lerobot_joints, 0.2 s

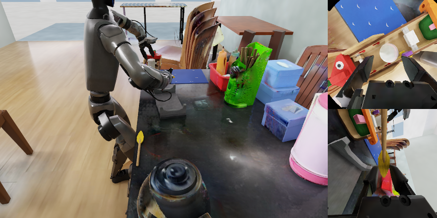R joints -27 -64 54 -13 -30 -13 -9, 252 -43 125, 48 83 -27, 36 9 93, 25. L joints -73 85 -97 29 -59 1 -53, 281 291 111, 26 -39 -88, -82 -57 1, 64. Camera -124 -886 519, 33 78 -54, 92 -39 0
{"right_j1.pos": -26.9, "right_j2.pos": -64.3, "right_j3.pos": 53.6, "right_j4.pos": -13.2, "right_j5.pos": -29.9, "right_j6.pos": -13.2, "right_j7.pos": -9.2, "right_grip.pos": 30, "left_j1.pos": -72.5, "left_j2.pos": 85.4, "left_j3.pos": -96.9, "left_j4.pos": 29.1, "left_j5.pos": -59.4, "left_j6.pos": 0.6, "left_j7.pos": -53.2, "left_grip.pos": 78}

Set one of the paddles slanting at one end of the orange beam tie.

{"right_j1.pos": -24.6, "right_j2.pos": -59.0, "right_j3.pos": 51.4, "right_j4.pos": -12.4, "right_j5.pos": -24.3, "right_j6.pos": -8.6, "right_j7.pos": -13.3, "right_grip.pos": 0, "left_j1.pos": -75.4, "left_j2.pos": 90.2, "left_j3.pos": -96.5, "left_j4.pos": 26.3, "left_j5.pos": -58.4, "left_j6.pos": 1.7, "left_j7.pos": -56.7, "left_grip.pos": 78}
